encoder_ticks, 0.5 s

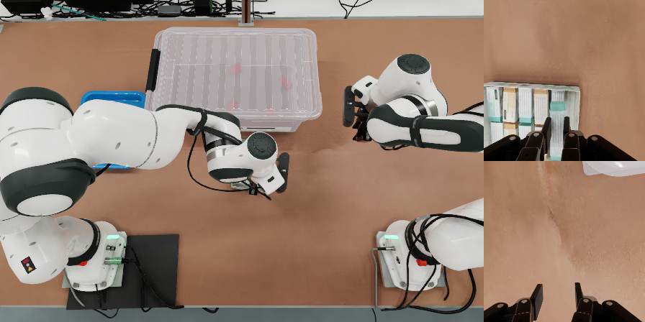R joints 26 -16 -1 -157 1 141 -57, 347 -359 152, 0 0 -100, 99 -13 0, 42. L joints -58 24 -14 -121 15 143 16, 202 -12 68, 4 2 -100, -99 14 -4, 18. Camera -82 21 1040, 35 1 -94, 0 -100 -1
2342,1871,2041,262,2058,3654,1396,42,1393,2319,1889,669,2222,3678,2233,18

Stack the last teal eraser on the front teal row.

2342,1871,2041,262,2058,3654,1396,42,1374,2324,1904,672,2233,3690,2224,0
